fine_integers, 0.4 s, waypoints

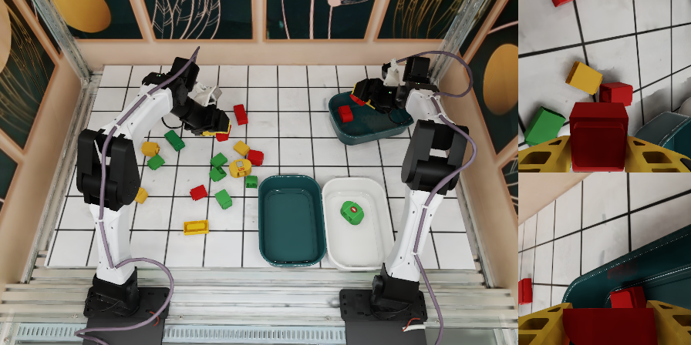R 578 -304 89, 56 56 -62, 1 -75 -66, 47. L 430 98 120, 9 -55 -83, -18 -83 53, 31. Camera -163 -23 964, 48 2 -88, 1 -100 -1
57827,-30396,8888,-23249,2518,-7170,4680,42980,9789,12050,25505,-2004,1913,3140

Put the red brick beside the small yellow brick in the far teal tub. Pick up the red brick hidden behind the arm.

57876,-29647,5401,-22559,2669,-6790,184,43662,4564,13495,24434,-1037,2666,0
